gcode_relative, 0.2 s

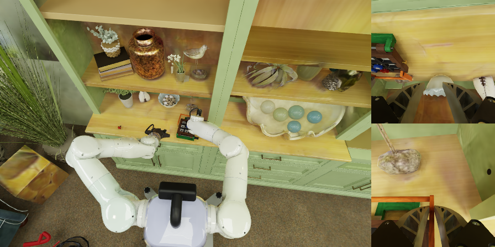R 689 -77 55, 66 -7 -75, -14 -99 -3, 5. L 547 160 113, 75 -13 -65, 15 99 -2, 24. Camera -100 -33 1222, 54 3 -84, 7 -100 1

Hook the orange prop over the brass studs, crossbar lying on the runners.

T1 G91 G1 X-0.8 Y-4.3 Z-4.1 A2.3 B0.7 C-0.2 S0.0
T2 G91 G1 X0.0 Y0.0 Z0.0 A0.0 B0.0 C0.0 S24.0
